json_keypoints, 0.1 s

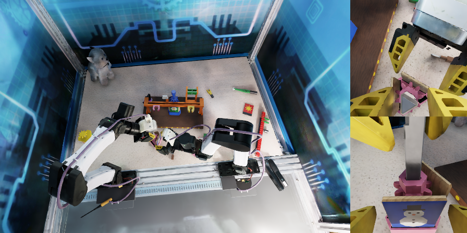R 166 75 72, 41 86 -30, 90 -43 1, 68. L 179 105 139, 5 -70 -72, -100 -7 0, 30. Camera -185 9 982, 46 -2 -89, -9 -100 -2
{"right": {"points": [116.2, -28.0, 108.2, 126.0, 94.2, 72.2, 205.3, 56.5, 72.8]}, "left": {"points": [172.6, 188.3, 225.1, 153.6, 103.0, 139.2, 203.6, 106.7, 139.0]}}

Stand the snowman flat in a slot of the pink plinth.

{"right": {"points": [117.6, -24.7, 95.2, 128.1, 95.9, 54.4, 206.9, 57.7, 55.8]}, "left": {"points": [173.8, 188.4, 226.7, 155.3, 103.0, 140.7, 204.9, 106.7, 140.8]}}
